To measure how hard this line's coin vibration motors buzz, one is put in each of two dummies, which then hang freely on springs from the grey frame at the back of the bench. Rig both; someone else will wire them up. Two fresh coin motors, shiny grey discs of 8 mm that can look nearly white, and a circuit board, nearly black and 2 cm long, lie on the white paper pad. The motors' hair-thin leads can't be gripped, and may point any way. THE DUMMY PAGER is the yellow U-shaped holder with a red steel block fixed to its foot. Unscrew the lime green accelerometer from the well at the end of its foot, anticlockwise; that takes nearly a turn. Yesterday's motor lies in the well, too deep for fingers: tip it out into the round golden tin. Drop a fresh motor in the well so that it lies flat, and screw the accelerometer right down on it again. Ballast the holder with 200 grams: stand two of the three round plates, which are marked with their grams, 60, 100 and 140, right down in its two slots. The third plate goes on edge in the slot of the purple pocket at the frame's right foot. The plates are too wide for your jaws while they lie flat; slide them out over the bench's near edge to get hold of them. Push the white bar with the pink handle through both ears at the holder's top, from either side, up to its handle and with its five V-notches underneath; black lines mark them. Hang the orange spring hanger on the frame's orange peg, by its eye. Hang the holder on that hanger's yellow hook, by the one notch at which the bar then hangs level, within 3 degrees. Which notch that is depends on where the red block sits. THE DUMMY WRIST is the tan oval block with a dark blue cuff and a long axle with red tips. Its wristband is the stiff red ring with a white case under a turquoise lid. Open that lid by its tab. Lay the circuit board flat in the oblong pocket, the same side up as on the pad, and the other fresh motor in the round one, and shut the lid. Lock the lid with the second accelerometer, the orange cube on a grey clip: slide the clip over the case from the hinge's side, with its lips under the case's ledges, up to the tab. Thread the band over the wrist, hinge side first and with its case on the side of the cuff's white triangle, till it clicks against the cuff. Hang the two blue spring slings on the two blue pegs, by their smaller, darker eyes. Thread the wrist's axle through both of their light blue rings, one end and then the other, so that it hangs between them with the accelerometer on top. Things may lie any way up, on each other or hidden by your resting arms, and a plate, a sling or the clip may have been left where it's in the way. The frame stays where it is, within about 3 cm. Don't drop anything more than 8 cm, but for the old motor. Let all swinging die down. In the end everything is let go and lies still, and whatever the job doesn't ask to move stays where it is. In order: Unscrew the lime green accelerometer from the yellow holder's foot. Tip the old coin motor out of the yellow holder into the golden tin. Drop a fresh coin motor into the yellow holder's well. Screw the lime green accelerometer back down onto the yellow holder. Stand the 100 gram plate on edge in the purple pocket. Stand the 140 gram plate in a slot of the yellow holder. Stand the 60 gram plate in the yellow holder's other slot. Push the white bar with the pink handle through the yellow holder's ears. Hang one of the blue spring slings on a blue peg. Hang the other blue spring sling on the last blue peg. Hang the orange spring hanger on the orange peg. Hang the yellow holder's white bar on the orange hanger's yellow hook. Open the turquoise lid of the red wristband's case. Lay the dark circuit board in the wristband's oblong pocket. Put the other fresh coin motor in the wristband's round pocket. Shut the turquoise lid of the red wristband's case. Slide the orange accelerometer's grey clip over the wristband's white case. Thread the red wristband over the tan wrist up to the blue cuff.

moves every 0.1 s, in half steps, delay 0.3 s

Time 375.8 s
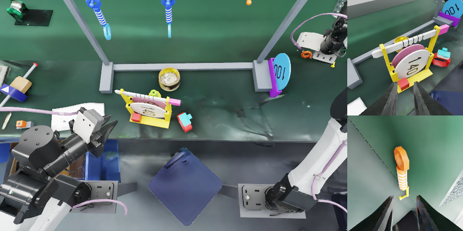C572 R638662363535588531535457583027 L458631288556544570578501437020

R501510496
R501508493
R500508492
R498508490
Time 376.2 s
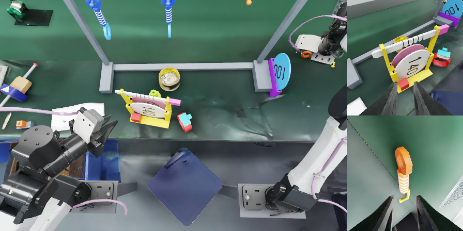C572 R639664364537588530534457584027 L458631288556544570578501437020

R498508490494500500500
R498508490
R498508490
R497508492
